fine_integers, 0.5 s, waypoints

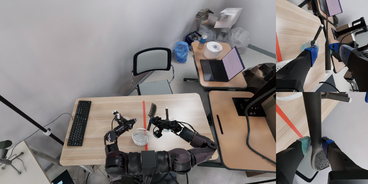R 309 -50 239, 46 68 -57, 14 58 80, 18. L 300 66 291, 63 -75 -22, -26 -48 84, 36. Camera -154 30 1267, 57 1 -82, -3 -100 -3
30865,-4964,23869,4748,24562,12036,1816,30049,6608,29056,18793,1570,8672,3628

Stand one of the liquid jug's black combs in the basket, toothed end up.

27802,-1805,23679,-7419,23802,12037,0,30040,6591,29056,18793,1570,8672,3588
